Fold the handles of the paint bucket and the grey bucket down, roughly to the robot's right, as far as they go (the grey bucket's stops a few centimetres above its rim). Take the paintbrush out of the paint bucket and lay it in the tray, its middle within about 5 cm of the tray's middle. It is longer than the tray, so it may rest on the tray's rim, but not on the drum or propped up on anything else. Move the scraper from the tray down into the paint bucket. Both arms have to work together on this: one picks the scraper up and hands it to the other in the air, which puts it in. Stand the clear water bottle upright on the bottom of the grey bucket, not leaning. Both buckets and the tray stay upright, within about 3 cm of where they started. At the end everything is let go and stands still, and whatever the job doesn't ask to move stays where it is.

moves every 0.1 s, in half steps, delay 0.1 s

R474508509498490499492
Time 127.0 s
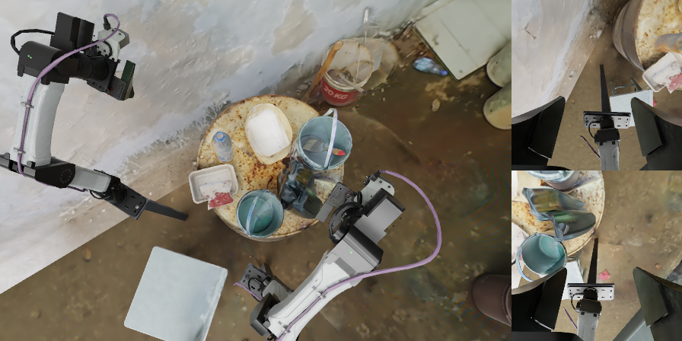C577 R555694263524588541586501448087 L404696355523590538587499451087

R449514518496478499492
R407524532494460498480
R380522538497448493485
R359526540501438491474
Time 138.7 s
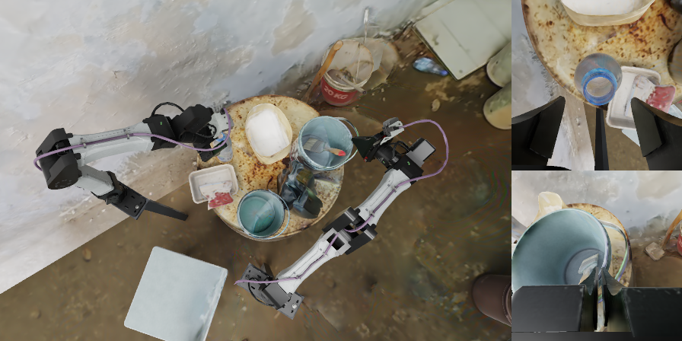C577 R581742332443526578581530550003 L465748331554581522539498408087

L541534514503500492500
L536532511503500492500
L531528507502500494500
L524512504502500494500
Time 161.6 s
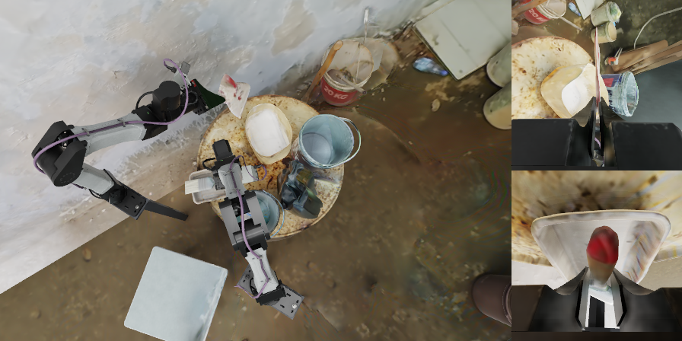C577 R464786303486599502518504402027 L473729361573535558551415486004

R500498503500500500520
R500498503500500500520
R500498503500500500517
R499498504
R499498504
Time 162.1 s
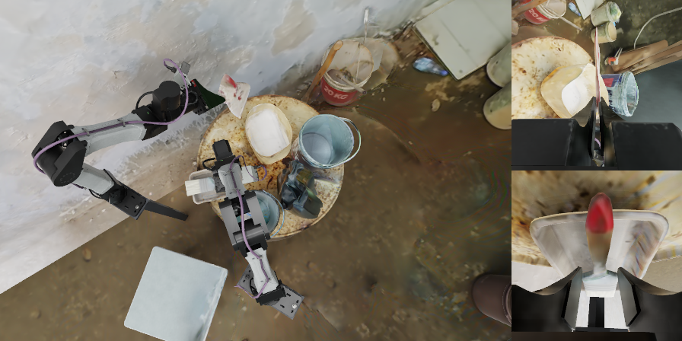C577 R464786303486599501518504402046 L473729361573535558551415486004

R499498504
R499498504
R501480506
R502460504
R504442505 L501510523489490495497
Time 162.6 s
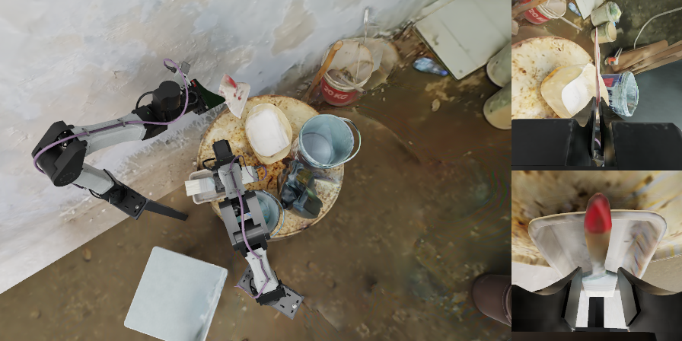C577 R464785302487599500518503402046 L473729361573535558551415486004

R503428507 L501522547479480492497
R504406515514494498500 L504534578463468484497
R504390525522490496500 L507540595452458478497
R516384548535494495500 L516530589444456468497
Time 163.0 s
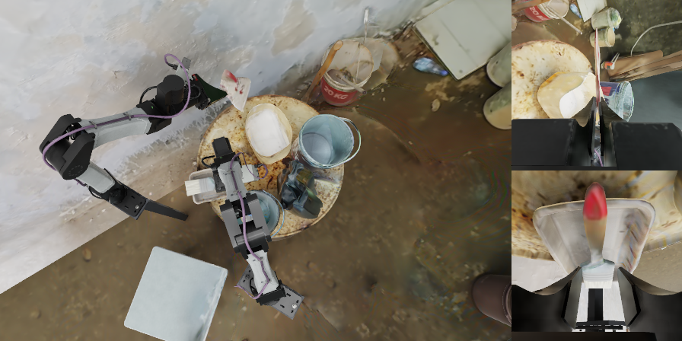C577 R464779302487599499519502402046 L474732369570537561548412499004

R524386566542498495500 L523518575439456462497
R544390594551510497500 L529502542441468459497
R558388619560518498500 L532492520444476458497
R570380644570526501500 L526494501453486467497
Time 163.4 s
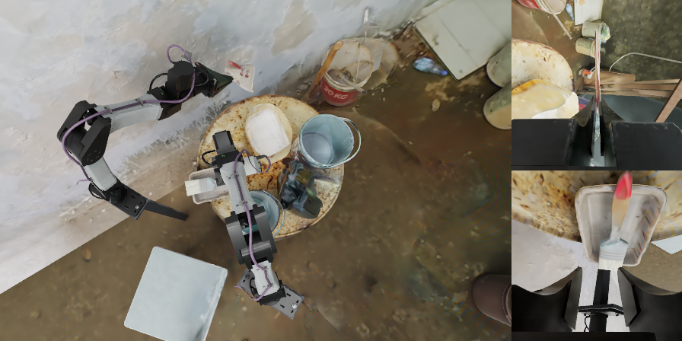C577 R468766309487598513519516403046 L479732381565540564528409530004

R573366664579528502500 L521500491460492474497
R578354674585530504495 L516508484472498485497
R582346680588532503494 L511516484479502492497
R584338679591532503500 L509518484484504499497
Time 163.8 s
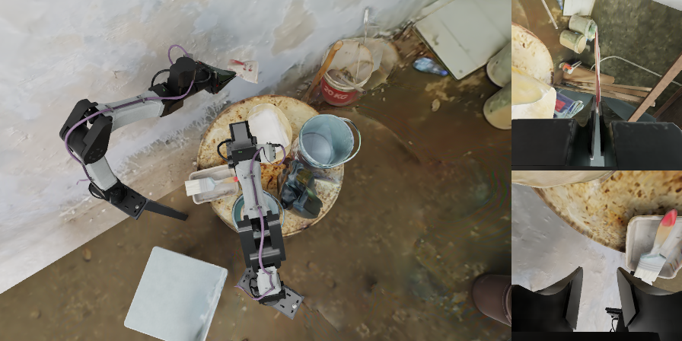C577 R480755327489591539506540409043 L481729383566541563513411544004

R584328679594534502500 L509518484488506499497
R576330666591532503500 L508518486492506501497
R570338654587530505500 L506518485492506501497
R556366625573526505500 L505518486493504503497
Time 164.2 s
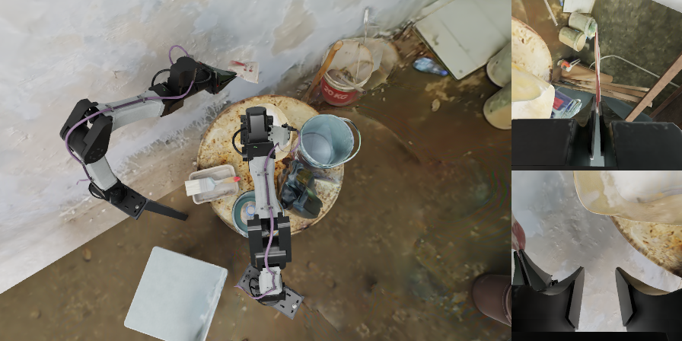C577 R492739348496573568495568427041 L482730383567542562512412547004

R545392603561522504500 L504512491494504501497
R528424571545516502500 L502506494
R518438551535512502500 L500504497
R513444541529510503500
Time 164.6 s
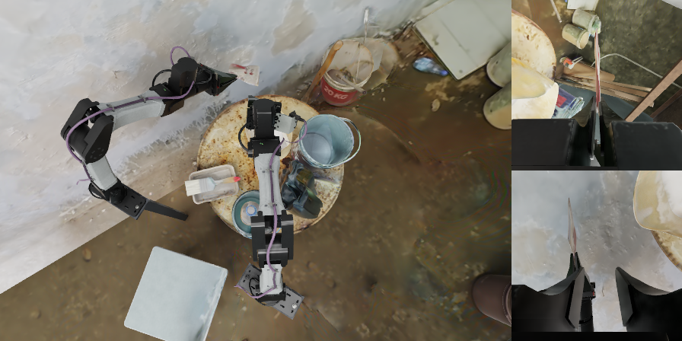C577 R497731358500560580490580441041 L482731381568544559513414549004

R511446537528510502500
R512450535525510503500
R513452534523510502500
R511456530522508501500
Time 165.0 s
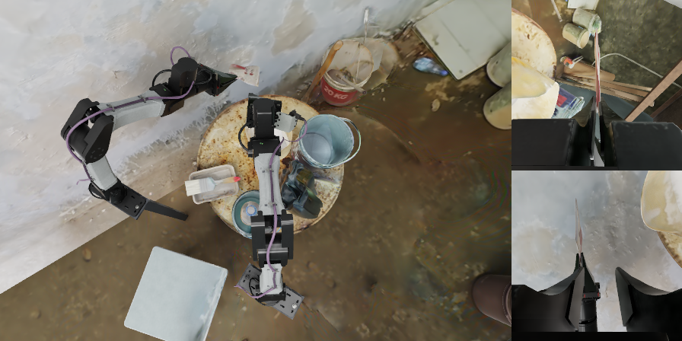C577 R498729360501557582489582444041 L482731381568544559513414549004

R507462525519506501500
R505470518514504500500
R502480511510502500500
R501488506
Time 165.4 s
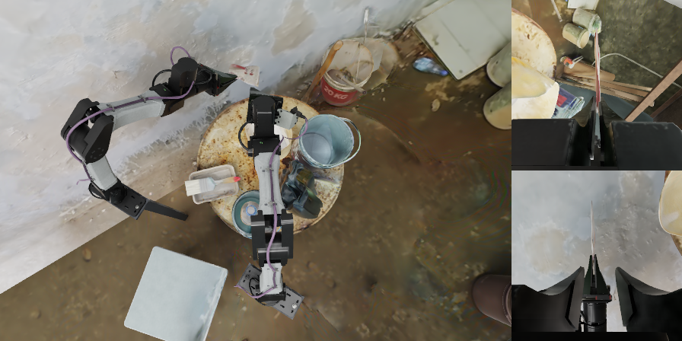C577 R499725363504551586487586450041 L482731381568544559513414549004

R499496502
hold
hold
R497504498
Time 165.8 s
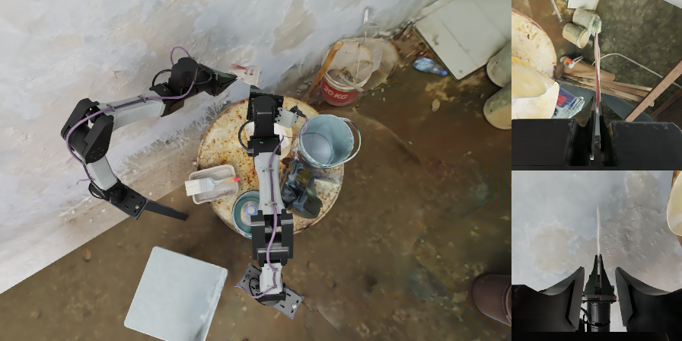C577 R499724364504549587486587452041 L482731381568544559513414549004

R498502499
R498502499
R498504499
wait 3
R500508517
R502514536
R503520548499498502500
R504528547
R505532538494498501500
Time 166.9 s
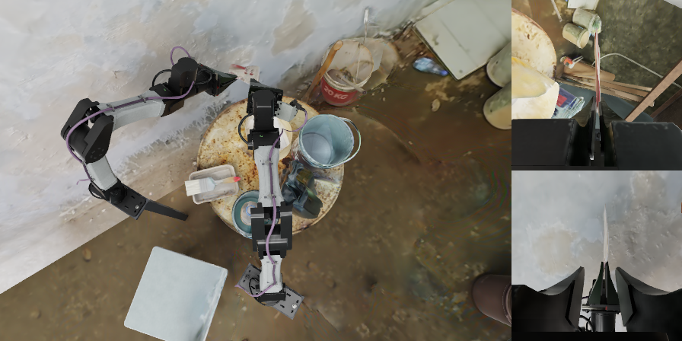C577 R499724371504547588486588454041 L482731381568544559513414549004

R504530529493496500500
R501530523492496501500
R499530522492496501500
R499532516492496501500
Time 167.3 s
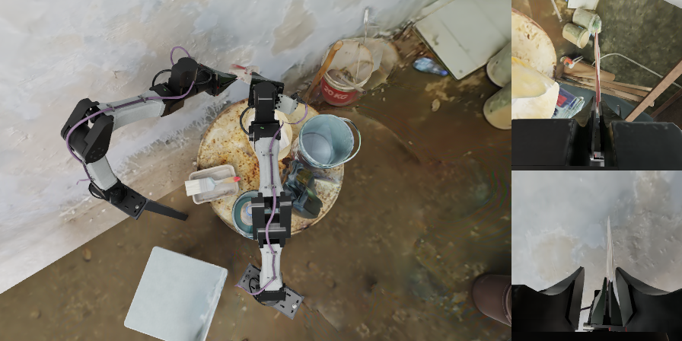C577 R500727378505546589486588455041 L482731381568544559513414549004

R498532513492496501500
R497528505492496501500
R498522499492496501500
R497516493492496501500
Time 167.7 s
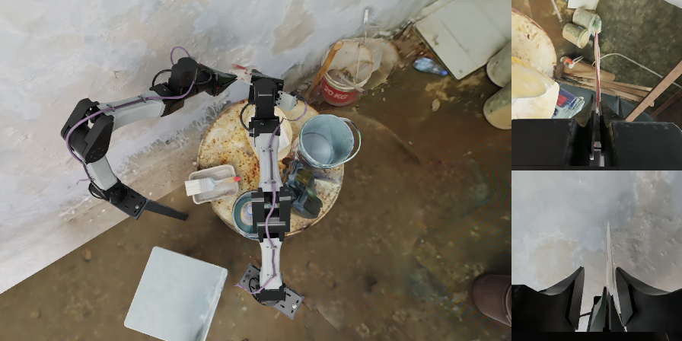C577 R500729381505546588486588455041 L482731381568544559513414549004

R497514493493496500500
R497514493493496500460
R497516493493496500460
R498510496494496501480
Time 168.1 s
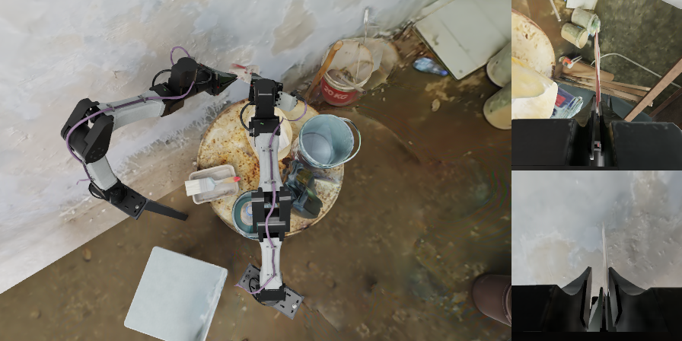C577 R500731380504549587486587452012 L482731382568543560512413549004

L500506497
L500506497
L500506497
L500506497
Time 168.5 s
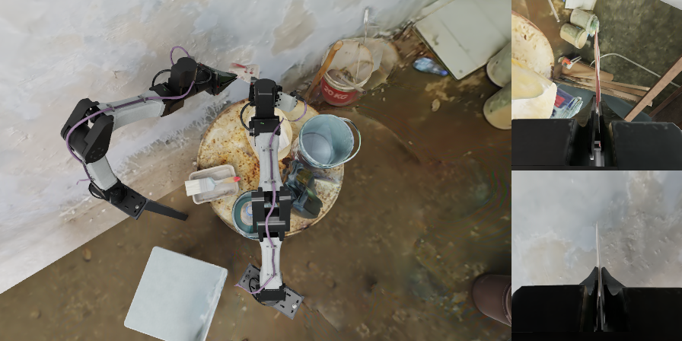C577 R500732380504550587487586451004 L482731382568543560512413549004

L500506497
R500496500 L500504497
R500494500
R500494500
R502494501
R502494501
R502494501
R502494501
R502494501
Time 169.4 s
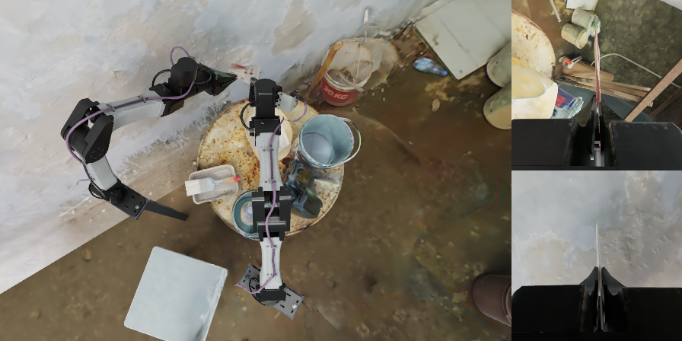C577 R500732380503551586487586450004 L482731382568543559512414549004

R502494501
R502494501
R502494501
R502494501 L499502502500500503540
R502494501 L499502502500500503540
R500494500 L499498502502500501529
R493498500 L502490504
R487498498 L504488505
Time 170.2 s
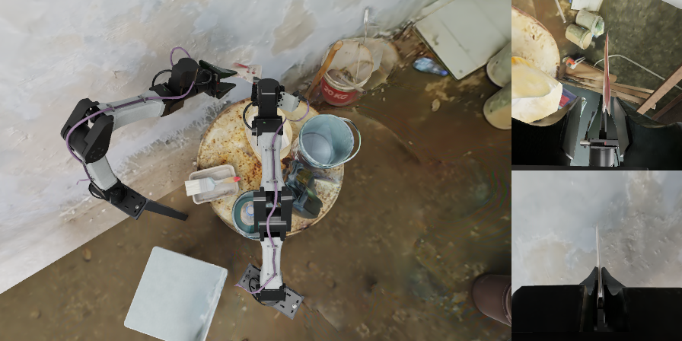C577 R502732380503550586486586451004 L482733381567546558514415551043

R488498499 L504488505
R493498500 L504486505
L482474487
L460460467
R499488492499492487498 L437438446503498495515
R501478481497484473498 L430412436505500493515
R515462464493472454498 L427402437503500495529
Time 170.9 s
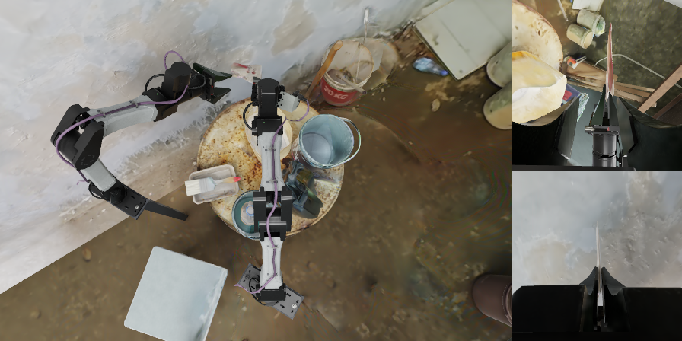C577 R502732380503550586488586451004 L476729375567545559514414550053

R531444449490464437498 L426414438500500500521
R550420432488456426498 L436448448495500504521
R568400423490454420498 L448478456490500508509
R586402416488452416498 L467510470489502509505
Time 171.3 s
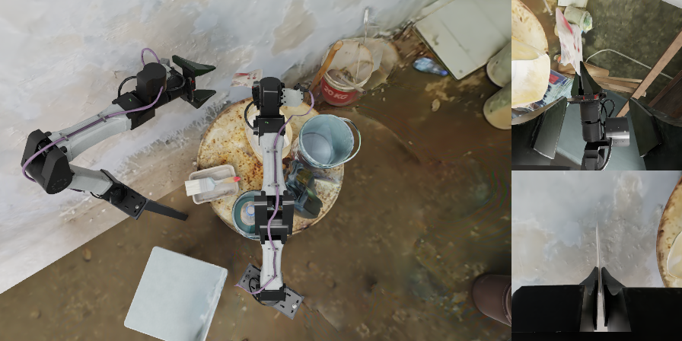C577 R504728375503553585519583447004 L467710367569538562509411544084

R589420408484452415498 L478526479489502509500
R585442403479450415498 L485526487490502508500
R583456399475448414498 L487518491492500504500
R580462400473448417498 L489510492
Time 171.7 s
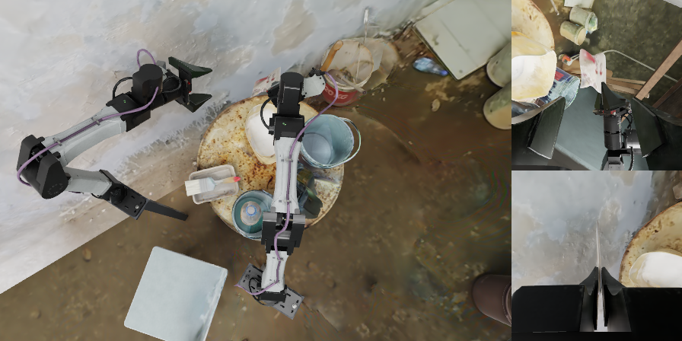C577 R518714366507554584558566453004 L465711365568542560512413547087

R582460401474448418498 L490508493
R579462401475450424498 L490506493
R575466404475452428498 L493500495
R568474411474454433498 L497498498
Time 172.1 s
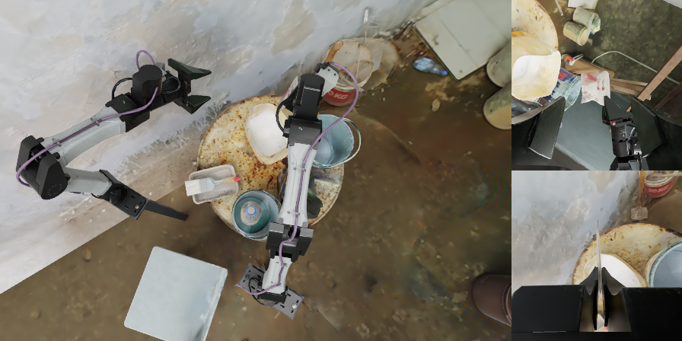C577 R531709355510559580586535464004 L463713364567544560513414549087

R563484414472454436498
R555500419470454442498
R551508424466456447498
R546520427463460455498
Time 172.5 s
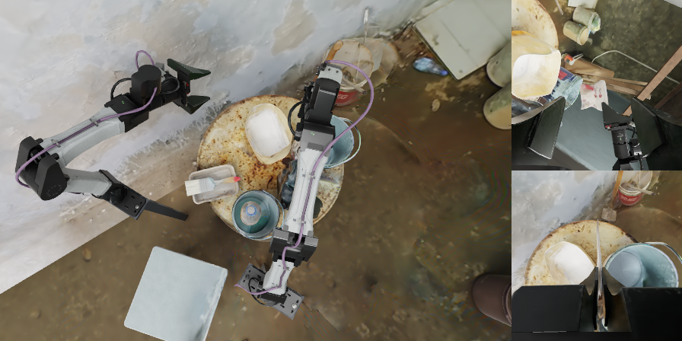C577 R541708347513564576598505479004 L463713364567544559513414549087

R542530429462466461498
R539542434460472467498
R539554434455476471498
R536558442455478473498
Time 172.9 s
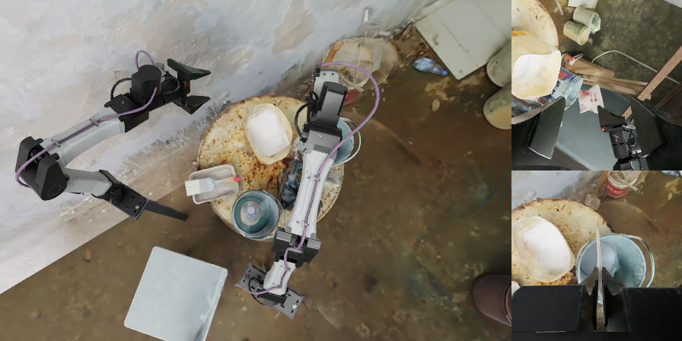C577 R547710340513571569599486495004 L463713364567544559513414549087

R536564449454480475498
R532582459450482477498
R526596462449482479498
R522606469448480483498
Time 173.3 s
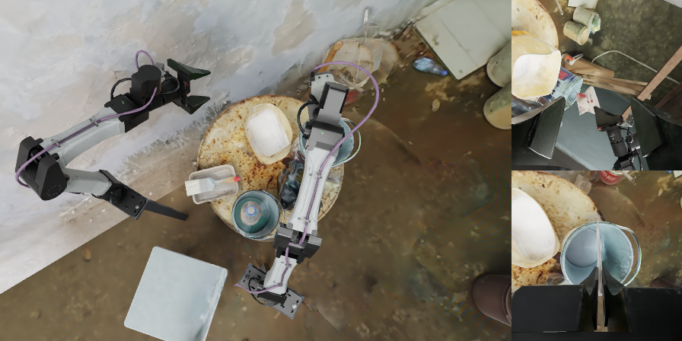C577 R550715338516577561597475507004 L463713364567544559513414549087

R515610472449478486498
R511608478454478489498
R506610477456478493498
R504608476461476497498
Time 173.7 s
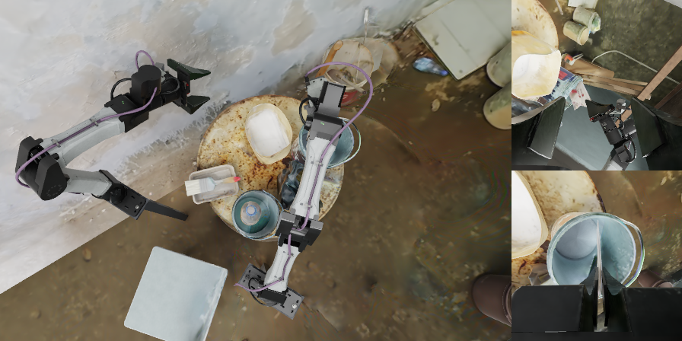C577 R553728338516585550594472519004 L463713364567544559513414549087

R502604480466476500498
R501604478469476505498
R501610478470476508498
R498622482472476515498
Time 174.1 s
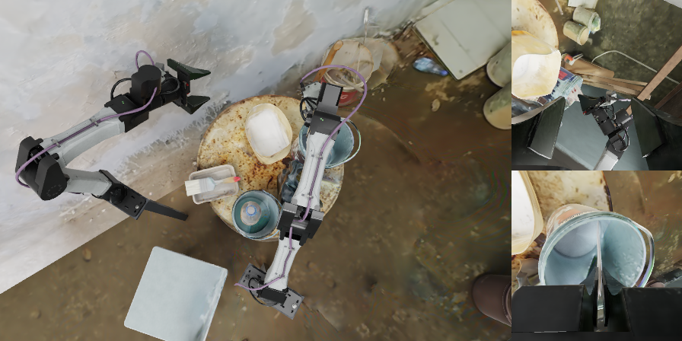C577 R554738339513589543591472529004 L463713364567544559513414549087

R497630483475478519498
R499628480480482525498
R501620478484488530498
R498598479488492531498
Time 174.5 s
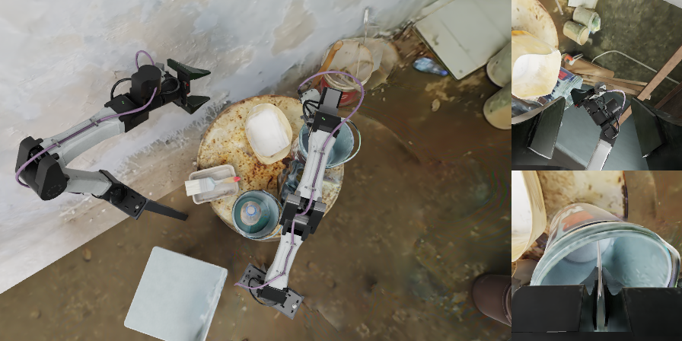C577 R553752339503592539591481538004 L463713364567544559513414549087

R494582481490494528498
R488566479489494522498
R486554478489494516498
R486550475486494512498
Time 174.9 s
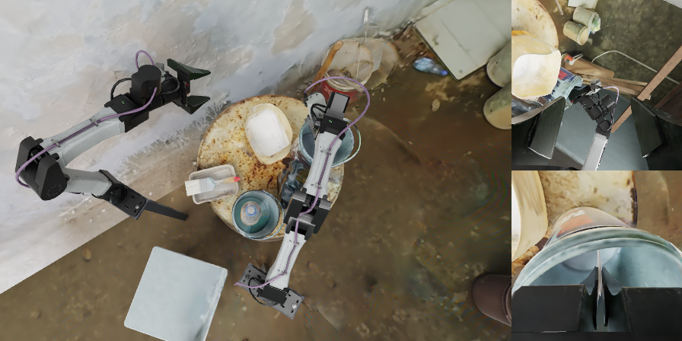C577 R555757340495591540592488538004 L463713364567544559513414549087

R488550472485494511498
R489552470483496510498
R490550469483496510498
R492546470484496509498
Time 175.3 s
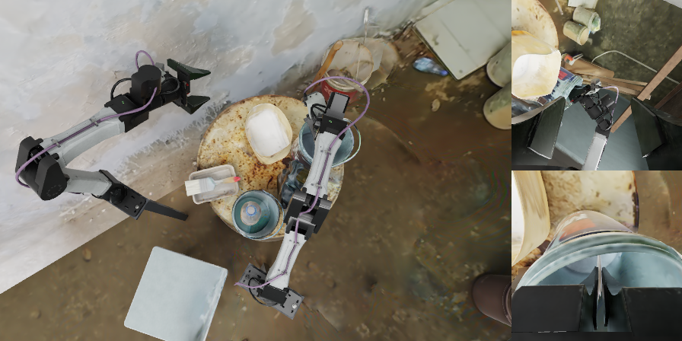C577 R554759340493591541592490538004 L463713364567544559513414549087

R494530474488496506498
R497512480492498504498
R496500488
R497496493
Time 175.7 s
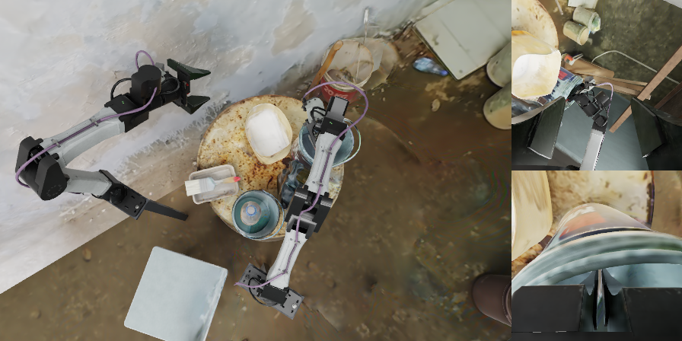C577 R553764337490593536591494540004 L463713364567544559513414549087

R498496496
R498496499
R499494502
R500494503
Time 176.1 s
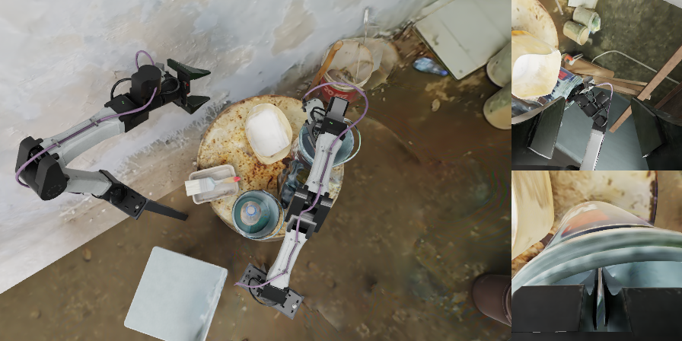C577 R553764337489593535591495540004 L463713364567544559513414549087

R500494503
R502494504
R502494504
R502494504
R502494504
R502494504501500498531
R500494503501500498531
